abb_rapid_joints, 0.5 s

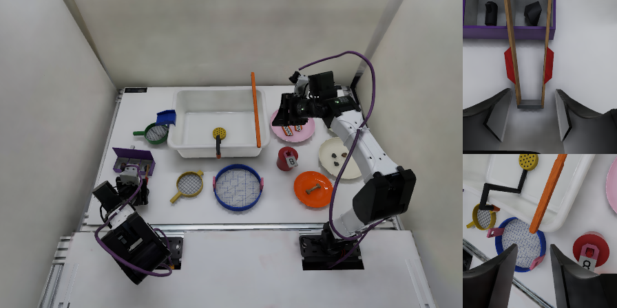R joints 14 88 86 -44 -25 10, 358 -133 255, 51 55 -66, 38 -83 -41, 39. L joints 43 57 7 3 38 33, 216 385 19, 82 -8 -57, -9 -100 0, 52. Camera -201 36 959, 52 0 -85, -1 -100 0
T_ROB_R: MoveAbsJ [14.2,88.1,85.8,-44.4,-24.9,10.0], vmax, fine, tool0;
T_ROB_R: g_MoveTo 38.6;
T_ROB_L: MoveAbsJ [43.5,57.3,7.4,3.2,37.5,33.5], vmax, fine, tool0;
T_ROB_L: g_MoveTo 51.8;

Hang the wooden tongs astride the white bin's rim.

T_ROB_L: MoveAbsJ [43.3,57.3,7.5,3.3,37.2,33.3], vmax, fine, tool0;
T_ROB_L: g_MoveTo 30.9;
